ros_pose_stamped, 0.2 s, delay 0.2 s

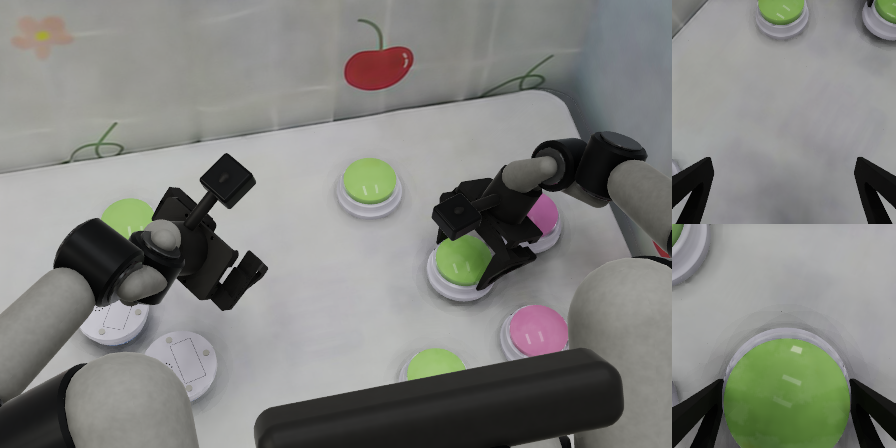R 432 -205 39, -19 48 -86, 93 38 1, 78. L 439 79 149, 39 -53 -75, -83 -56 -3, 90. Camera -176 86 1109, 54 -11 -83, -21 -98 0
right_pose: {position: {x: 0.4318, y: -0.2050, z: 0.0393}, orientation: {x: -0.536, y: -0.801, z: -0.153, w: 0.218}}
right_gripper: {position: 0.0778}
left_pose: {position: {x: 0.4393, y: 0.0786, z: 0.1491}, orientation: {x: 0.824, y: -0.445, z: 0.316, w: 0.152}}
left_gripper: {position: 0.0895}

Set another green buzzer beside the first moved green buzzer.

right_pose: {position: {x: 0.4447, y: -0.1884, z: 0.0705}, orientation: {x: -0.552, y: -0.791, z: -0.157, w: 0.214}}
right_gripper: {position: 0.0372}
left_pose: {position: {x: 0.4033, y: 0.0398, z: 0.1567}, orientation: {x: 0.794, y: -0.507, z: 0.291, w: 0.167}}
left_gripper: {position: 0.0900}
